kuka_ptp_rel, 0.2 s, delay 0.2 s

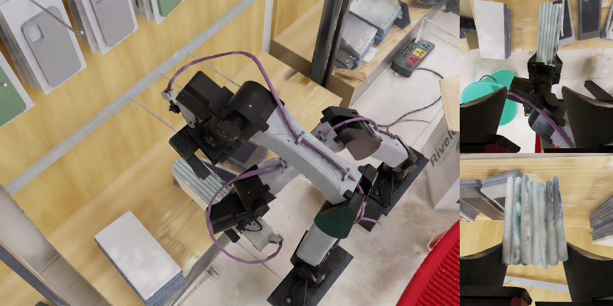R joints 66 133 104 -59 24 -112, 278 195 167, 38 -13 -91, 7 99 -11, 73. L joints 10 85 109 -88 4 10, 271 235 439, 46 1 -89, 0 -100 -1, 87. Camera -104 596 1274, 36 -40 -84, -75 -67 0

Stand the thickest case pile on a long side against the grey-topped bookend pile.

R: PTP_REL {A1 -0.23, A2 1.53, A3 0.49, A4 5.93, A5 -2.31, A6 -1.11}
R: GRIP(31.9)
